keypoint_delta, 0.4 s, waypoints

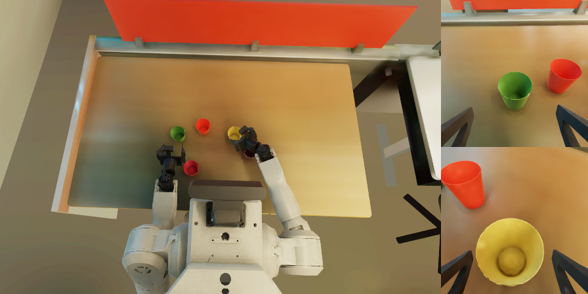R 108 1331 486, -55 53 64, 76 0 65, 89. L -217 1253 395, 4 39 92, 100 1 -4, 89. Camera 1423, 1 95 30, 100 -1 0

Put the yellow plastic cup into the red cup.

R488506511500500502501498500 L502499501
